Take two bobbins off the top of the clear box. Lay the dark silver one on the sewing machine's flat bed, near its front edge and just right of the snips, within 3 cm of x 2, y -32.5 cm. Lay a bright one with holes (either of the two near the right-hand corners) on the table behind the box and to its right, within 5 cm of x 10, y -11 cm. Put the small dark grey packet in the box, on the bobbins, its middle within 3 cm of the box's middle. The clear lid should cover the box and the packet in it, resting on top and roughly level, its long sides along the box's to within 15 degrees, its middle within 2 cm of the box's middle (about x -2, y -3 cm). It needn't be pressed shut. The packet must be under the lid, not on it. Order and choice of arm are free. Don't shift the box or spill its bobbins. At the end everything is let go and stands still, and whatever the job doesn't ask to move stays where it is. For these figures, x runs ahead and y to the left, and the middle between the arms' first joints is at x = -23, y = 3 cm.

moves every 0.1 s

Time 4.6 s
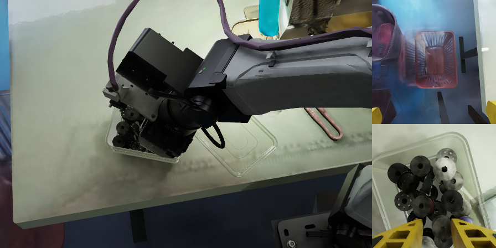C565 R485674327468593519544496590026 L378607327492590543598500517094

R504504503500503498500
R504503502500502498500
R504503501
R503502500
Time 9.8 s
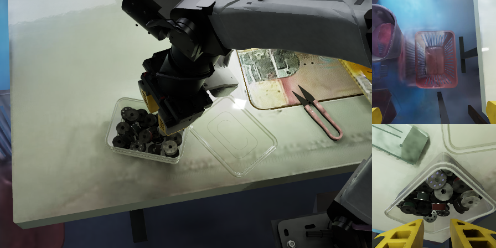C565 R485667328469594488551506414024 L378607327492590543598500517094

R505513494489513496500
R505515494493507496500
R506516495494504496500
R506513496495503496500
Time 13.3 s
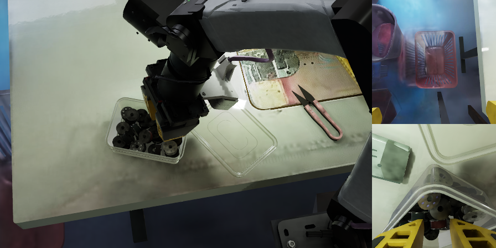C565 R485673328470594484543499410024 L378607327492590543598500517094

R504510498
R505511496
R506510496
R506508496
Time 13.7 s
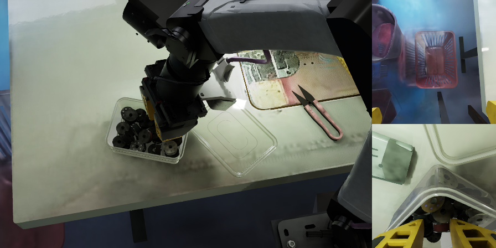C565 R484674329469594485543500410024 L378607327492590543598500517094

R507507496
R507507495
R507507495
R507506497
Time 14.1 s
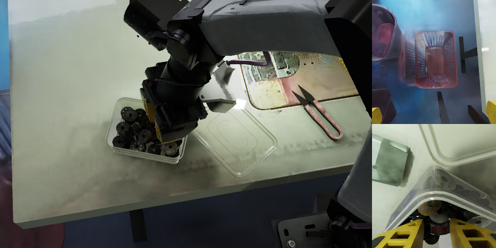C565 R484674328468593483543499410024 L378607327492590543598500517094

R506504498
R505503499
R505503500
R505502500
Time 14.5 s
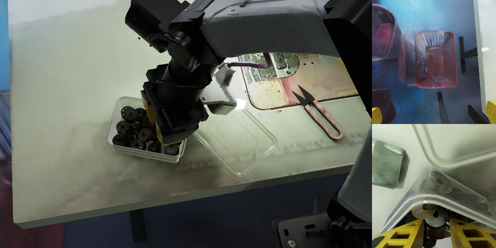C565 R485675327468593483543498410024 L378607327492590543598500517094

R504501501
R504501501
R503501502
R503500501
R503500501
R502500501
R502500501
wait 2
R502499500501500499500
R502498501502499498500
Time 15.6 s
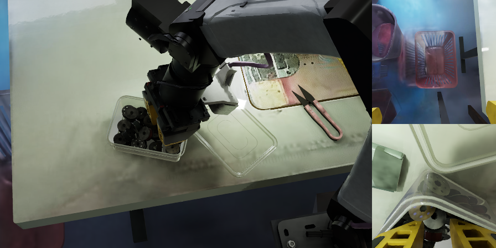C565 R485675328469594484544498410024 L378607327492590543598500517094

R502498501503498497500
R502498501504498496500
R501498501504497495500
R500497500505497495500
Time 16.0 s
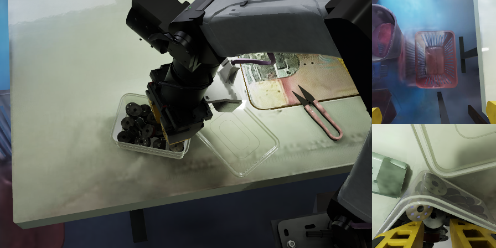C565 R488676329474596486544499410024 L378607327492590543598500517094

R498498500505497495500
R496498499504496497500
R494498499503497498500
R493498499502497500500
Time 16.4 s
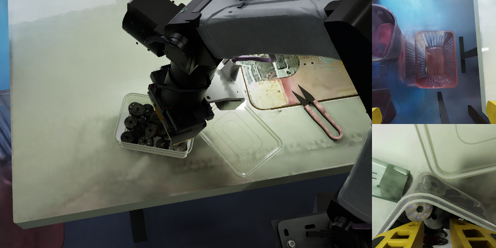C565 R489676329479597489545500411024 L378607327492590543598500517094

R492499499
R492499499
R492499498
R492499498
R492499498
R492499498
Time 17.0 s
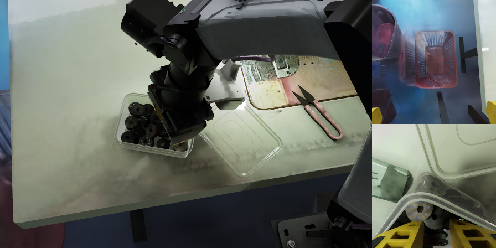C565 R489676329480597490546501411024 L378607327492590543598500517094

R492499499
R492499499
R493498499499499503500
R493498498499499503500
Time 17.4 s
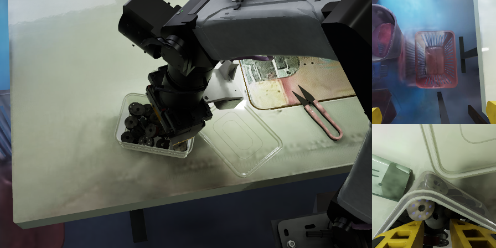C565 R488676329480598491547501412024 L378607327492590543598500517094

R494498498
R494498499
R496498499
R496498500
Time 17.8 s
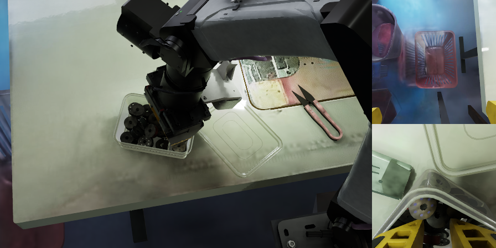C565 R488676329479597491547502412024 L378607327492590543598500517094

R497499499
R498499500
hold
hold
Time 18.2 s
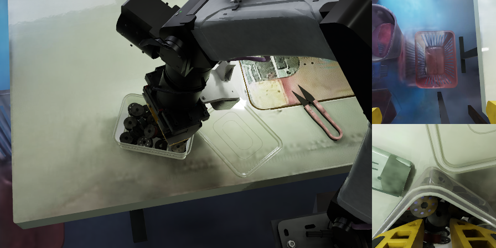C565 R487676329478597490547501412024 L378607327492590543598500517094

hold
hold
hold
hold
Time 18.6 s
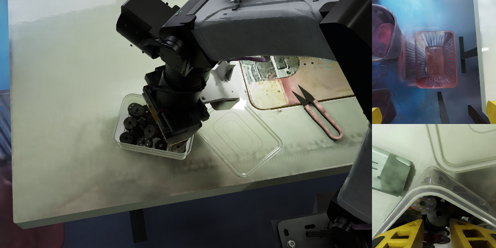C565 R487676329478597490547501412024 L378607327492590543598500517094

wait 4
R500496501
R499492502502500502500
R498488503503500503500
R498483503504500505500
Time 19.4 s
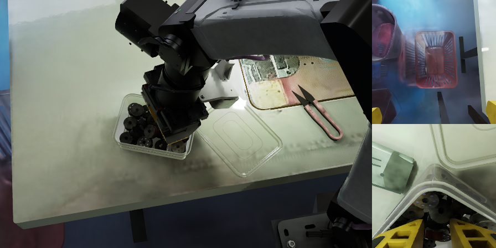C565 R486675329478597490547502412024 L378607327492590543598500517094

R496477504506500506500
R496473504506500508500
R498479503506499502500
R499485501506497495500
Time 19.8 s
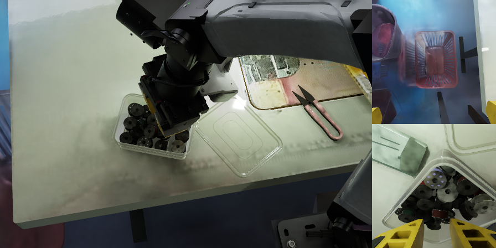C565 R485669330473596494548508412024 L378607327492590543598500517094

R501489500506494487500
R504492500507492481500
R509498500508492475500
R515500500508492472500
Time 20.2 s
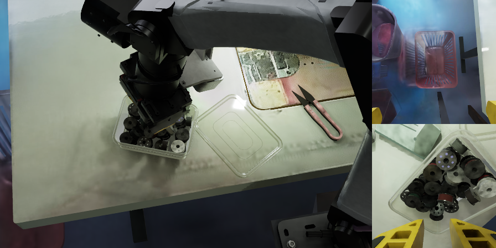C565 R481666329486599498556506418024 L378607327492590543598500517094

R517499500508493474500
R518498501507494477500
R519498502506497483500
R517499502504499488500
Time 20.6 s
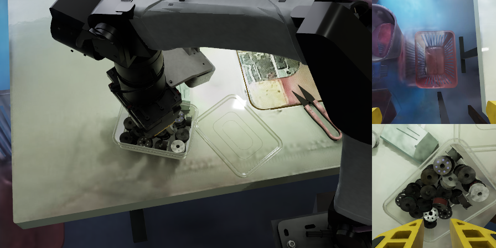C565 R483666329503600502562500421024 L378607327492590543598500517094

R515500502503500492500
R511500503503500494500
R508500503503500495500
R507500503503500496500
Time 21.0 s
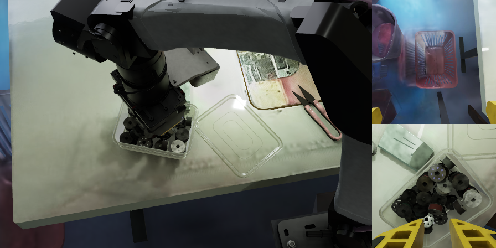C565 R485666329507600503562498421024 L378607327492590543598500517094

R506500502502500497500
R503500501
R502500500
hold
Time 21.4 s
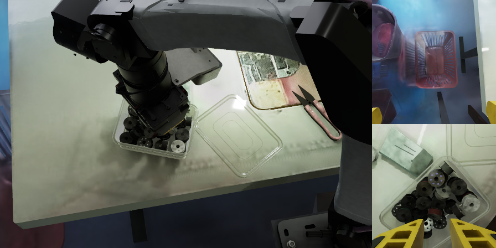C565 R486666330509599505562498422024 L378607327492590543598500517094

hold
hold
R501501500498491500493
R501502499495481501493
R503503499492468501500
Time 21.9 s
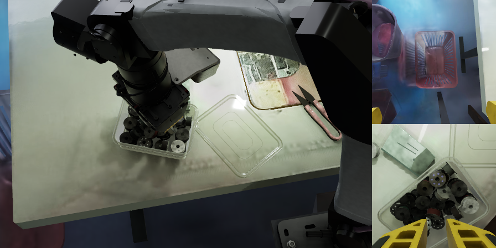C565 R486666329509599505570497428017 L378607327492590543598500517094

R504505498489459501500
R505506497486452502500
R506507497485449501500
R505507496484447501500
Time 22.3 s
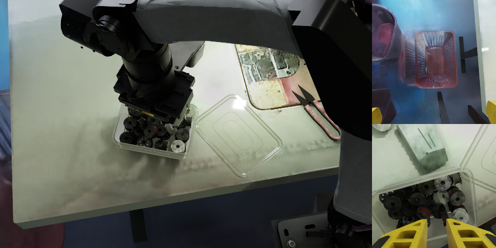C565 R488667329510600498593490465017 L378607327492590543598500517094

R504506495484447502500
R501504496485454503500
R500502497487461504500
R500507498490474504500
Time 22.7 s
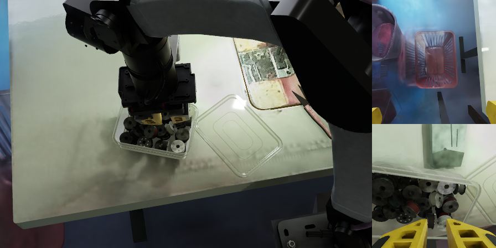C565 R489669329513599491599488509017 L378607327492590543598500517094

R500512498493485504500
R500512499495493503500
R500512499496497503500
R499509499497499503500
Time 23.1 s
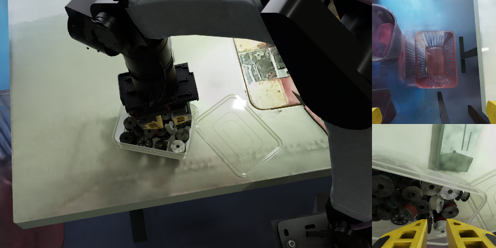C565 R489671329514599490597488519017 L378607327492590543598500517094

R499506499497500503500
R499505499497500503500
R499505499497500503500
R500505499497501503500
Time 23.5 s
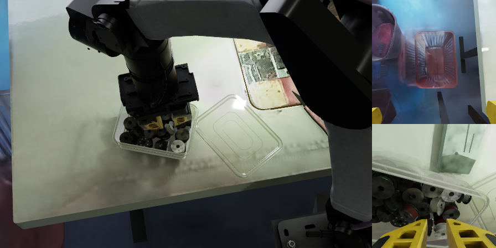C565 R489672329513599490597489520017 L378607327492590543598500517094

R500504499497501502500
R499502499
hold
hold
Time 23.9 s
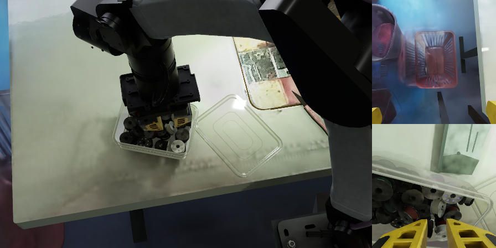C565 R489672328511599487598491519017 L378607327492590543598500517094

hold
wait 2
R500502500
R499504500
R499506500
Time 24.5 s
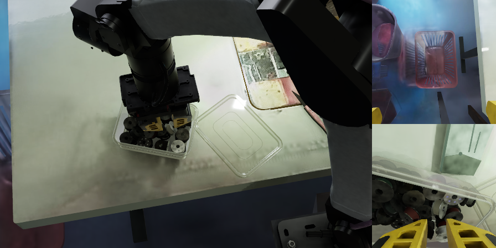C565 R489673329511599487598491519017 L378607327492590543598500517094

R500507500
R500508499
R501508499
R500507499
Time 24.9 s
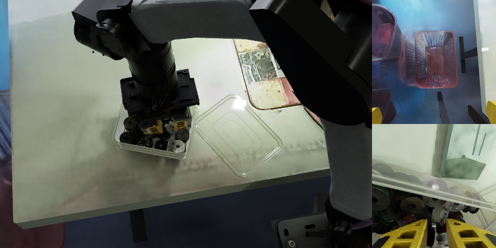C565 R489675328511598487598491519017 L378607327492590543598500517094

R500507499
R499504500
R500503500
R500503500
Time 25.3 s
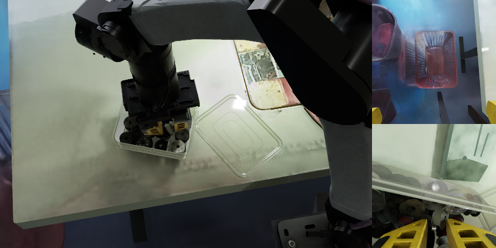C565 R489676328511598487598491519017 L378607327492590543598500517094

R500503500
R500503500
R500502500
R500502500
R500502500
R500502499
R500502500
R501501500
R502501500
R502502500
R502502500
R502502500
R502502500
R502502500
R502502499
R502502499
R502502499
R502502499
R502502499
R502502499
R501501499
R500500499
R500500499500500500490
R500500500500500500490
hold
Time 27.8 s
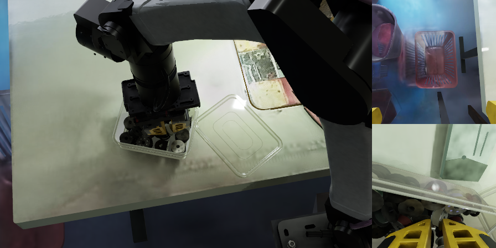C565 R489676328511598487598491519010 L378607327492590543598500517094

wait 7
R499498501501500501500
R498495501501500502500
R497490502502500504500
R496485502503500505500
R495479503505500507500
R493473505506500509500
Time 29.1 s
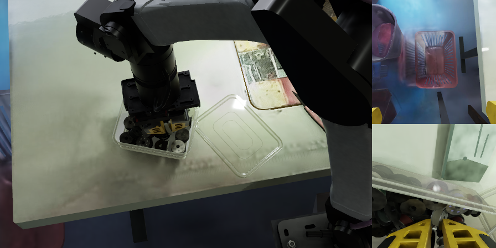C565 R489675329509599488598493519010 L378607327492590543598500517094

R493467505507500510500
R494466505507500510500
R496473502505500507500
R499480501503500504500
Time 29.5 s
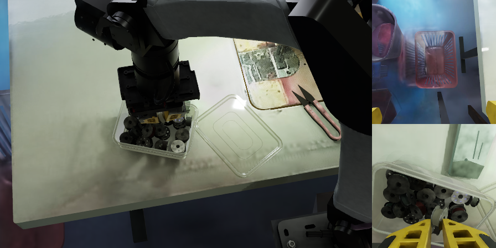C565 R487669330501600493598500519010 L378607327492590543598500517094

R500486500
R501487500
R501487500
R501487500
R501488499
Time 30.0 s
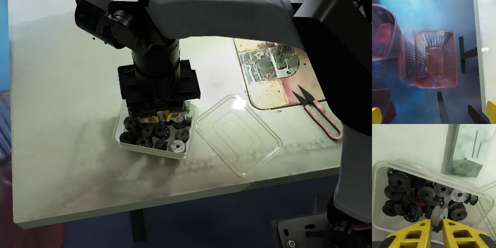C565 R487668330501600494598500519010 L378607327492590543598500517094

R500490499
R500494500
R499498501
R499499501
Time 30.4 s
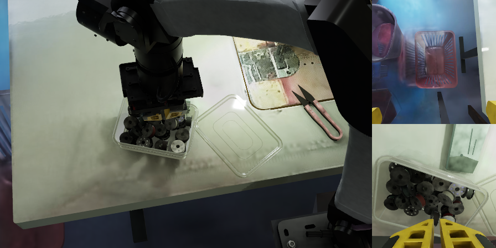C565 R487666330500600494598501519005 L378607327492590543598500517094

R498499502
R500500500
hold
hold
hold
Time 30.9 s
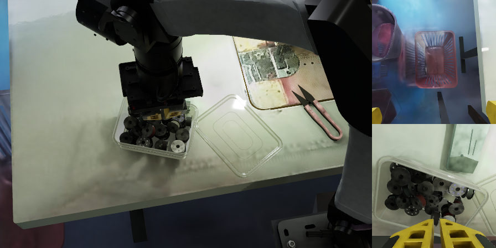C565 R487666330500600494598501519005 L378607327492590543598500517094

R501501500500487498525
R502501500499474495525
R504501501499456492514
R505503501499443488500
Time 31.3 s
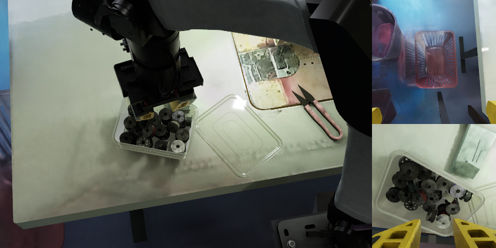C565 R487664331502600495591500542030 L378607327492590543598500517094

R508509499499433485500
R511510498499428483500
R512509499499426482500
R511508502499426482500
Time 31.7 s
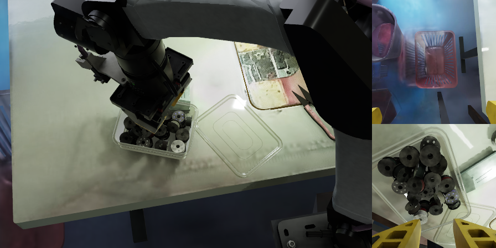C565 R488665330515599502545491589030 L378607327492590543598500517094

R509508503497426482500
R509509504494425482500
R509509504493425482500
R509510503492425481500
